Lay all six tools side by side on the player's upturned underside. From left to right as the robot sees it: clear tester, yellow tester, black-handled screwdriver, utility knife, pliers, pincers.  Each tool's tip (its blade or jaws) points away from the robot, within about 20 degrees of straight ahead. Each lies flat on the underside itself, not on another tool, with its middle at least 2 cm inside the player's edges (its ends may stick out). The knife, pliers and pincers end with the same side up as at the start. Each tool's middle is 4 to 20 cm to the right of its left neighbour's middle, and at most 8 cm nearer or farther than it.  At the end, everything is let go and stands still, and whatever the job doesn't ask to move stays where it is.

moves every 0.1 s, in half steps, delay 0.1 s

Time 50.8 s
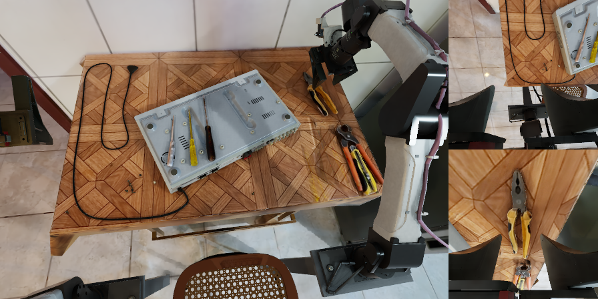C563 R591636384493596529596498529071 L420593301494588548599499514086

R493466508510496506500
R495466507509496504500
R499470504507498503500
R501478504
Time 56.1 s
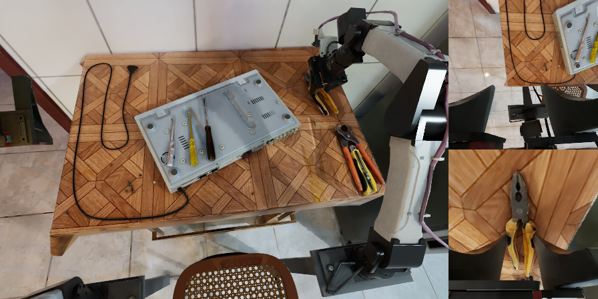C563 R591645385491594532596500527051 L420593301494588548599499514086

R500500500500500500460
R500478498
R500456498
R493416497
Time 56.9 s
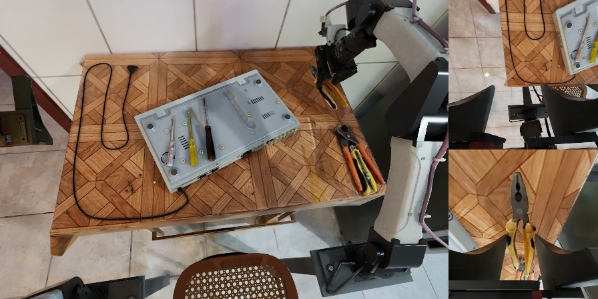C563 R589632381492595529597500526051 L420593301494588548599499514086

R325450442507510503490
R326474434505514503490
R341488437505518503490
R351492437504522501490
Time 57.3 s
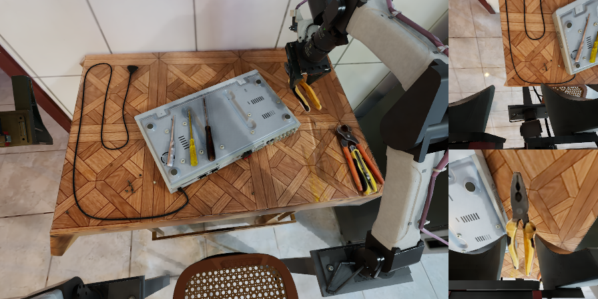C563 R562625371492595530596500527051 L420593301494588548599499514086

R353488438504524501490
R361490445506522501490
R372494448507520503490
R402506464504518501490
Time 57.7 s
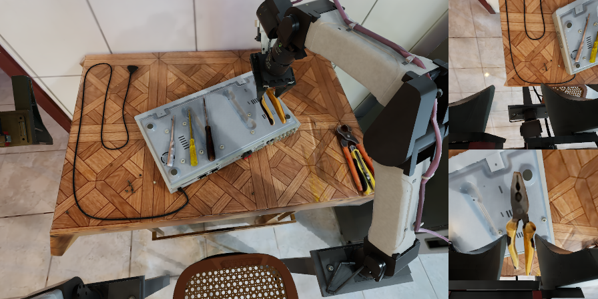C563 R535626359494595531598499521051 L420593301494588548599499514086

R425518478504516501490
R456532493504514499490
R474548504504510499490
R486556503499508496490
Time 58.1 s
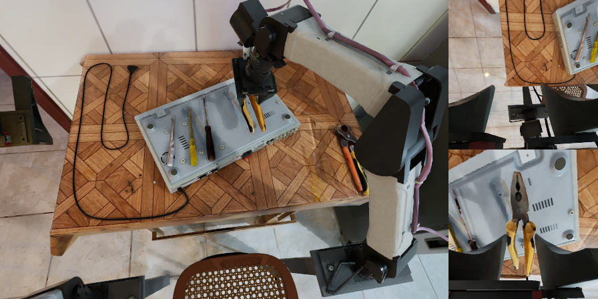C563 R526627357493593535599502516051 L420593301494588548599499514086

R495558495494504493490
R491548498497502495490
R491550498497502495490
R493544495497502495490
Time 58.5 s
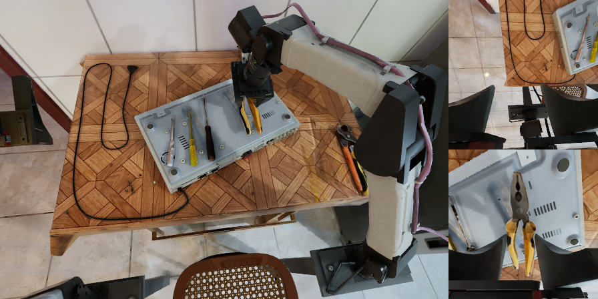C563 R526630356494594535599501515051 L420593301494588548599499514086

R491538496497502495490
R491532496
R489528498
R489528496
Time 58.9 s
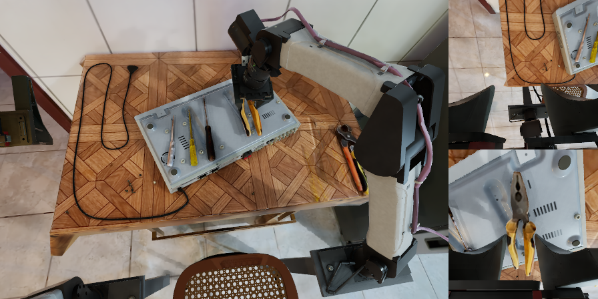C563 R527632356495594535599501514051 L420593301494588548599499514086

R489528498
R489526498
R492518500
R495504503
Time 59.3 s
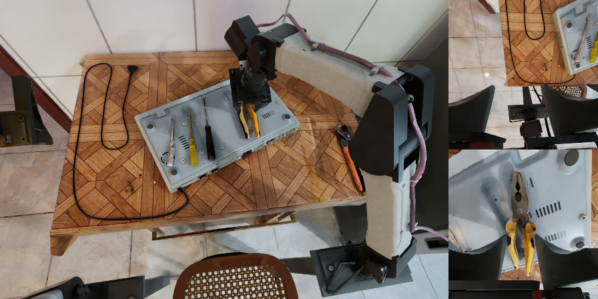C563 R526635355497594533599499514051 L420593301494588548599499514086

R495496505
R497496505
R497496505
R497496503
R497496503
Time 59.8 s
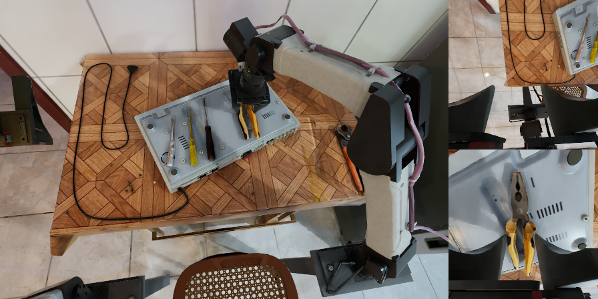C563 R526636355497594533599498513051 L420593301494588548599499514086

R497498503
hold
hold
hold
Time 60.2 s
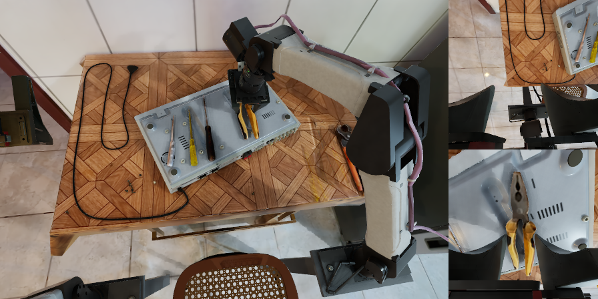C563 R526636356497594533599499514051 L420593301494588548599499514086

R500498500500500500530
R500498500500500500530
R500500500500500500525
R505506495
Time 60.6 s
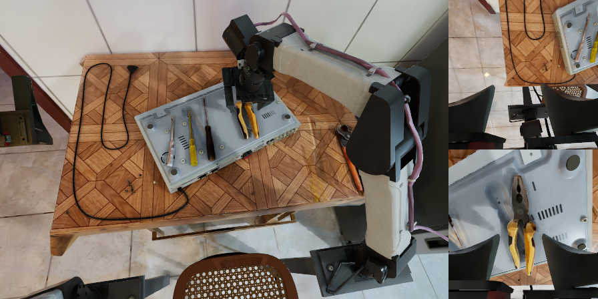C563 R525634357496594535599499513080 L420593301494588548599499514086

R505508493
R505508493
R505508493
R505486493
R505464493
R503434495
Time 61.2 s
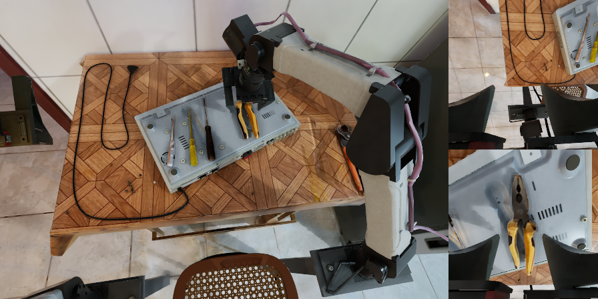C563 R526634356497594533599498513080 L420593301494588548599499514086

R495412507
R521416502
R551432491
R604452471
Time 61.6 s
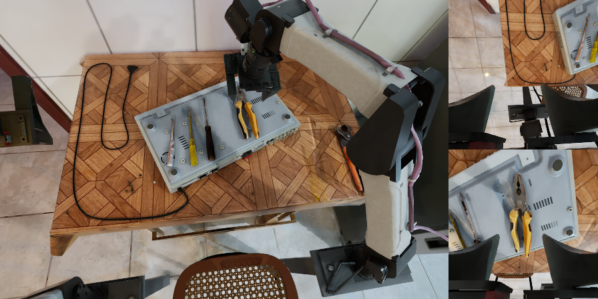C563 R526623355497594534599499514080 L420593301494588548599499514086

R643448462
R662452464503498505500
R661464460503496505500
R655480451499492504500
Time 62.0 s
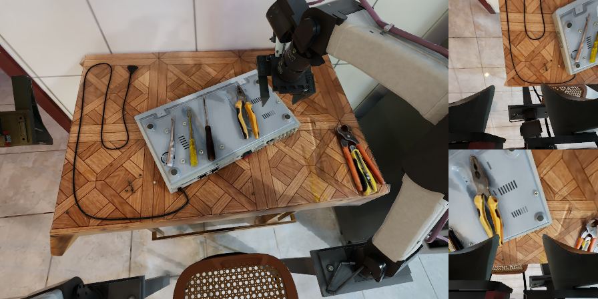C563 R548618350500594534599497510080 L420593301494588548599499514086

R650490448497488505500
R648492449499488504500
R648490449499486506500
R645494450501486506500
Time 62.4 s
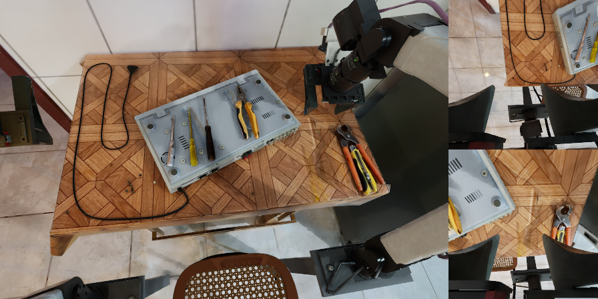C563 R576617342500594533600497507080 L420593301494588548599499514086

R641502452501484506500
R620532457501484506500
R598558462501482506500
R557568469499482506500
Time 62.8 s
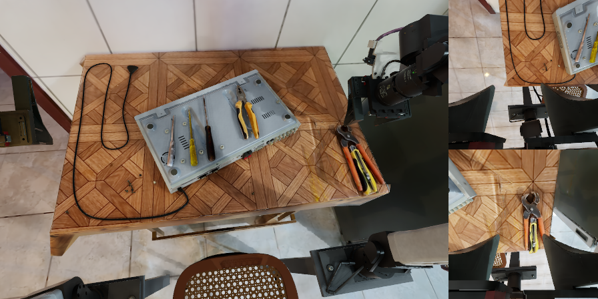C563 R603622336500594533600498507080 L420593301494588548599499514086

R529566475499484506500
R507548486501486506500
R499540488499490506500
R498526490499492506500
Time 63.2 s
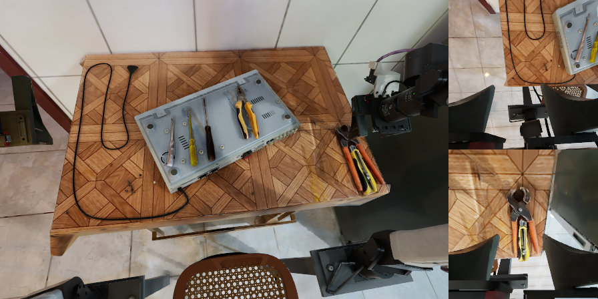C563 R606630334499594534599497511080 L420593301494588548599499514086

R498516490499494506500
R498510492497496507500
R498508492497498507500
R498506492497498507500
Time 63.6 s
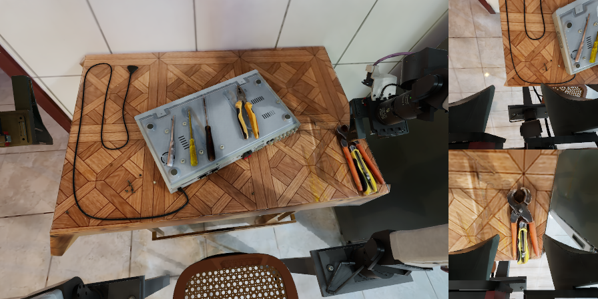C563 R606632333498594534599497513080 L420593301494588548599499514086

R498506492497498507500
R499508494497498507500
R497506495
R497506495
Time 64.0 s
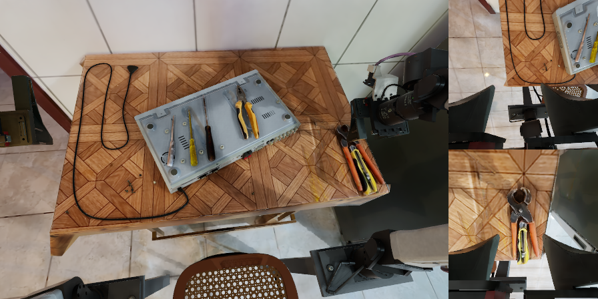C563 R607632333496594534599499513080 L420593301494588548599499514086

R497506495
R499504494
R499502496
hold
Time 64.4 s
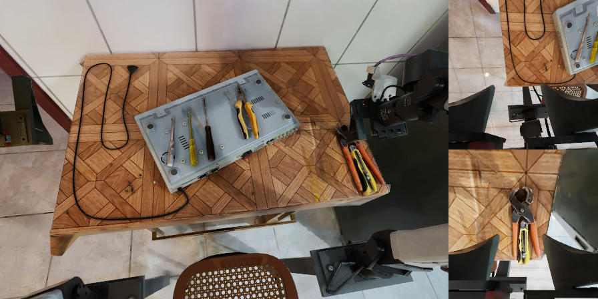C563 R606633333495594533599501514080 L420593301494588548599499514086

hold
hold
R508520498500498500500
R515538495500496498500
R514552497
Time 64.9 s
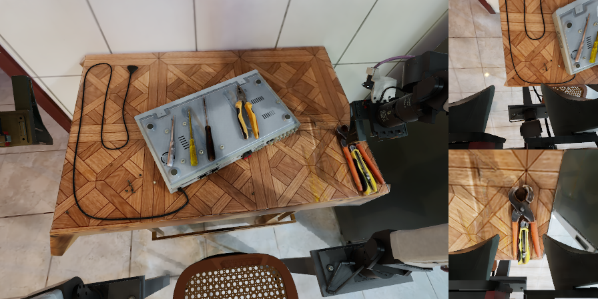C563 R607636332495594532599501514080 L420593301494588548599499514086

R506552501
R501542504
R501534504
R501524506
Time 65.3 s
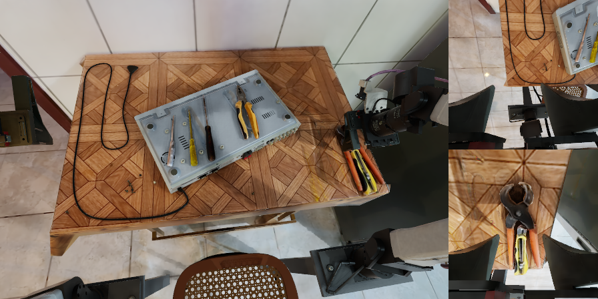C563 R608643331495595531599501515080 L420593301494588548599499514086

R499518506
R499508506
R502502508
R500500510
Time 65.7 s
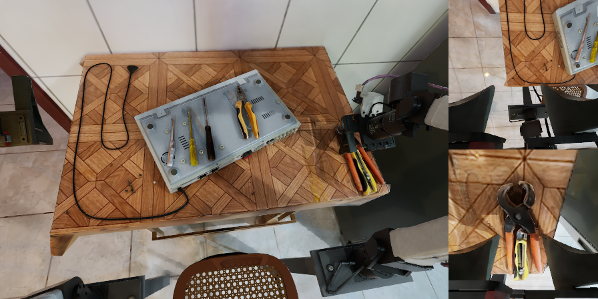C563 R608646331495595531599501515080 L420593301494588548599499514086

R500500510
R502500508
R502500508
R500500508
R500500508
R500500508504500501460
R500500508504500501460
R499500506504500501460
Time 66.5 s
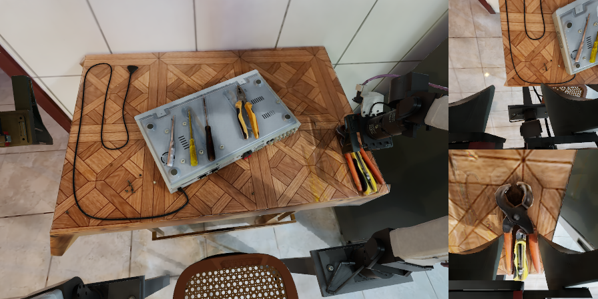C563 R608646331495595531599500515061 L420593301494588548599499514086

R499500506504500501460
R497500507504500501460
R497500507504500501460
R499478506
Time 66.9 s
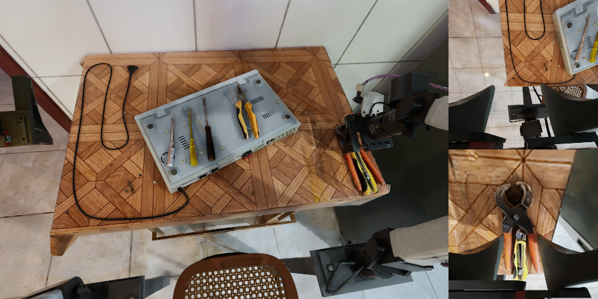C563 R608646331495595531599500515061 L420593301494588548599499514086

R499456506
R492418510
R489378523510500500490
R450364562520500496490
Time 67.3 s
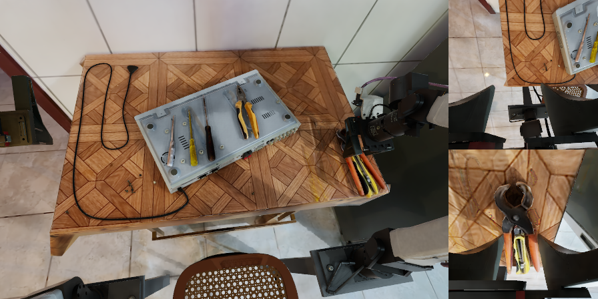C563 R607644326493597523599504515061 L420593301494588548599499514086

R413362595529502494490
R371398600526504496490
R360432588518510498490
R359460584512516497490
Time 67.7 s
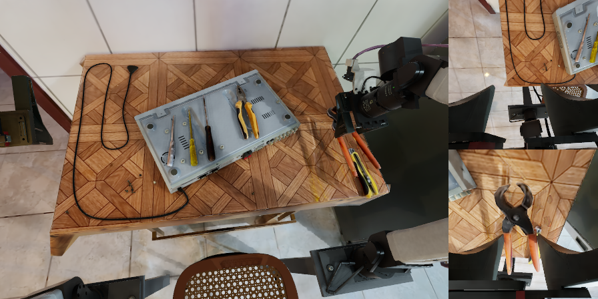C563 R591629337492595529598502521061 L420593301494588548599499514086

R360474580507518496490
R358470583512518497490
R355464587514518499490
R367466583516518498490
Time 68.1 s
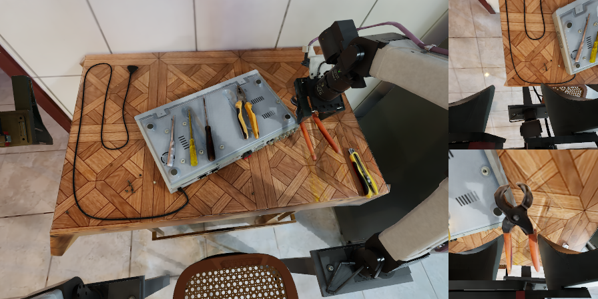C563 R564630348493596526598502520061 L420593301494588548599499514086

R380474576516516498490
R409488561516514498490
R432496552516514498490
R460498540514512499490
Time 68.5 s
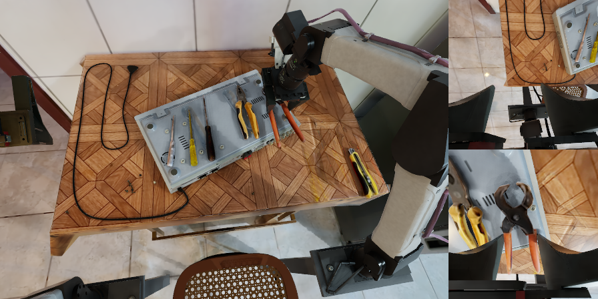C563 R548633355494596526598501518061 L420593301494588548599499514086

R475498534516510500490
R482492531516506500490
R487494523515504501490
R491500514510504498490
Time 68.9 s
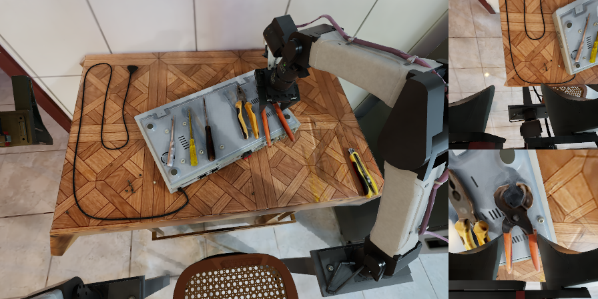C563 R545637358494596529599501515061 L420593301494588548599499514086

R492502512510504498490
R492502510510504498490
R493502508508504498490
R493502506505502497490
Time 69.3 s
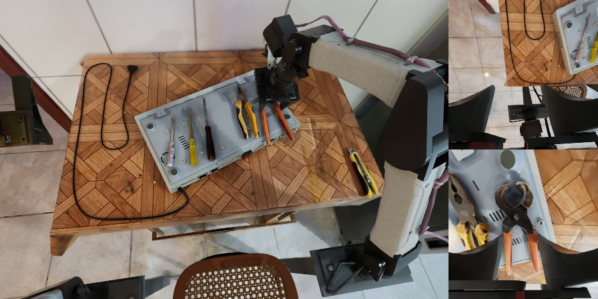C563 R545637359495595530599501514061 L420593301494588548599499514086

R493502506506502499490
R493502506506502499490
R493502506506502499490
R493502506506502499490
R493502506506502499490
R497502503506502499514
R500502500506502499513
R500502500503502497511
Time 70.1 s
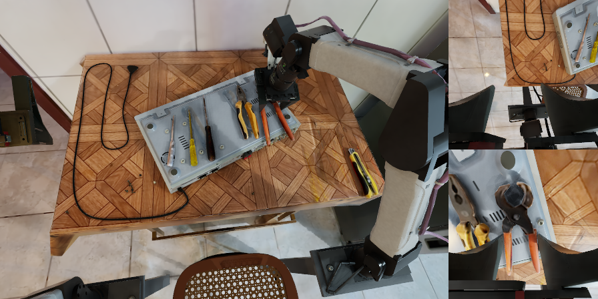C563 R545637360494595532599501514067 L420593301494588548599499514086

R503502495
R503502495
R503502495
R503480495
R503458495
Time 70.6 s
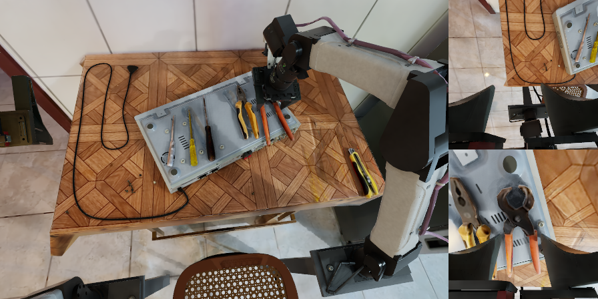C563 R545637360494594532599502514073 L420593301494588548599499514086

R502430500
R492402518513502501500
R515396505515502503500
R543398482515502503500
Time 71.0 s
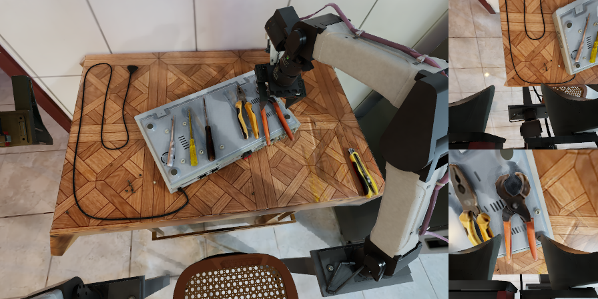C563 R546631357496596527599500514073 L420593301494588548599499514086

R585412448513500501500
R621424428513500503500
R638444418513498501500
R635460415513496501500
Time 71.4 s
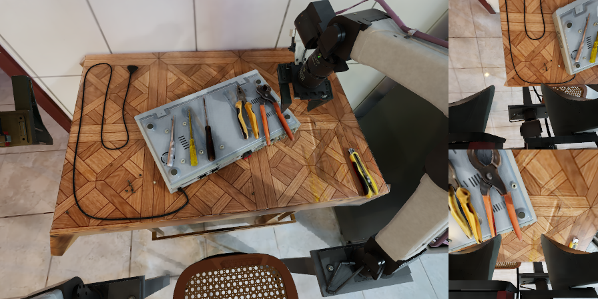C563 R561622347497596528599499512073 L420593301494588548599499514086

R630472412511492502500
R628476412511490502500
R628478414511488502500
R627480415512486499500
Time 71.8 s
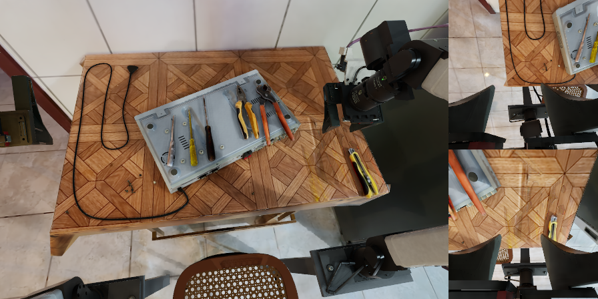C563 R585620330497596529600501509073 L420593301494588548599499514086

R616506421510484500500
R604530426508482498500
R569550450508482498500
R540556475508482498500
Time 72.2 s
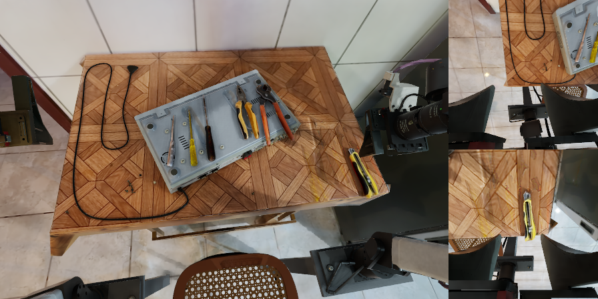C563 R606624316496595530600501509073 L420593301494588548599499514086

R515544493508484498500
R506532499508490498500
R501514504508494498500
R501502504506496499500
